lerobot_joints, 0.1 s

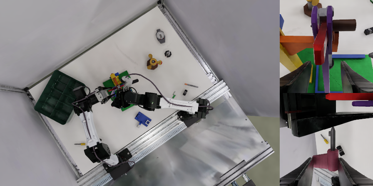R joints 47 97 93 -31 -1 69, 307 80 292, 56 62 -56, -8 -63 -77, 34. L joints -12 115 98 -52 76 68, 383 63 216, -12 -97 -22, -99 12 0, 38. Camera 205 -15 1425, 6 -4 -100, -56 -83 0
{"right_j1.pos": 47.2, "right_j2.pos": 96.6, "right_j3.pos": 92.9, "right_j4.pos": -30.8, "right_j5.pos": -1.0, "right_j6.pos": 69.0, "right_grip.pos": 40, "left_j1.pos": -12.2, "left_j2.pos": 115.4, "left_j3.pos": 98.3, "left_j4.pos": -52.0, "left_j5.pos": 75.7, "left_j6.pos": 67.7, "left_grip.pos": 45}

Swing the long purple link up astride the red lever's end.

{"right_j1.pos": 47.2, "right_j2.pos": 96.6, "right_j3.pos": 92.9, "right_j4.pos": -30.8, "right_j5.pos": -1.0, "right_j6.pos": 69.0, "right_grip.pos": 0, "left_j1.pos": -12.4, "left_j2.pos": 115.6, "left_j3.pos": 98.1, "left_j4.pos": -51.2, "left_j5.pos": 76.5, "left_j6.pos": 67.2, "left_grip.pos": 44}
